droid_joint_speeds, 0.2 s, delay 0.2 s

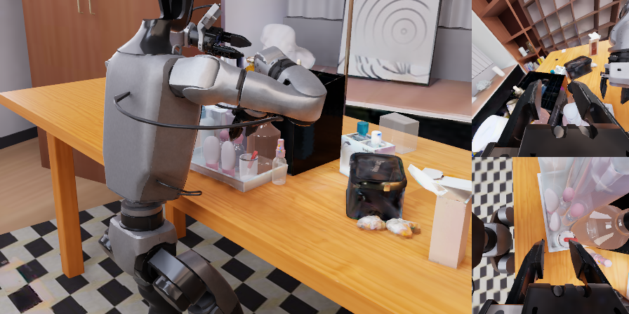R joints -67 -58 39 -42 74 73 17, 193 -22 130, 3 55 -83, 100 -4 1, 37. L joints -38 65 17 -37 -55 52 -37, 282 78 302, 54 -82 -18, -81 -44 -38, 45. Camera -593 -972 530, 59 73 -35, 78 -63 1

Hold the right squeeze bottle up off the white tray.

[-0.09, 0.18, 0.23, 0.14, -0.26, -0.05, 0.16, 0.55, -0.11, -0.02, -0.13, 0.00, 0.05, -0.04, 0.02, 0.45]
